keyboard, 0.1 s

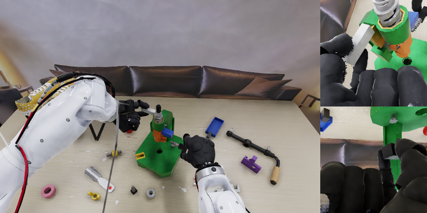R 83 549 356, -55 69 48, -44 25 -86, 15, tips -37 -136 193, -18 -152 191, -42 -128 96, -29 -131 86, -8 -124 83. L -54 447 457, 75 3 66, 1 100 -6, 14, tips -8 142 196, -7 158 181, -28 134 93, -16 135 89, 2 128 78. Camera 686, -1 69 73, 100 1 0

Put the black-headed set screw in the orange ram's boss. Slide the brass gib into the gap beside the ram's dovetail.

R> x15 L> f2 x14
